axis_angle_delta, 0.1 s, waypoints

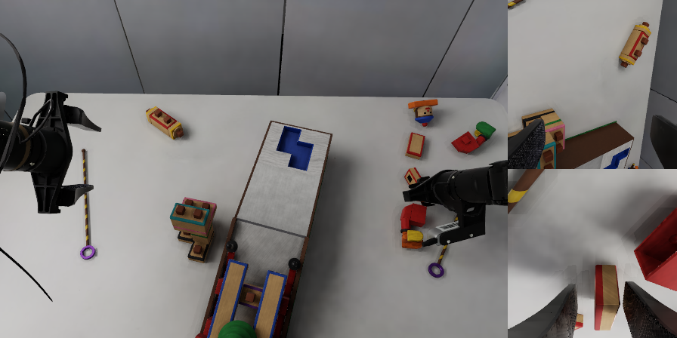R 375 -340 27, 49 12 -86, -24 97 0, 35. L 310 267 211, 52 -22 -83, 85 -2 53, 82. Camera -35 5 665, 58 1 -81, 1 -100 0

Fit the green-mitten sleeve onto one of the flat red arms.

right position: 0.2 0.1 -0.2; rotation: 0.64 0.74 0.22 0.9; gripper: 0.2
left position: 0.0 0.0 0.0; rotation: -0.15 0.51 -0.85 0.6; gripper: 8.2
